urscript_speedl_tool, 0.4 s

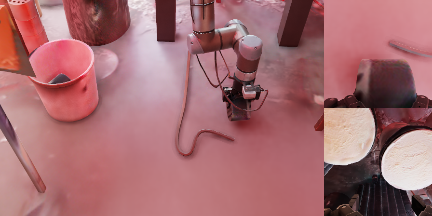R 709 46 1810, 5 89 46, -99 0 11, 87. L 278 1098 933, 0 100 1, -100 0 -7, 75. Camera 1205, -2 76 64, 100 2 0

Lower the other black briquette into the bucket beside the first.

speedl(in_tool([0.000, 0.000, 0.000, 0.00, 0.00, 0.00]), a=5) # right
rq_move(0) # right
speedl(in_tool([0.001, -0.002, 0.000, 0.00, 0.00, 0.00]), a=5) # left
rq_move(154) # left
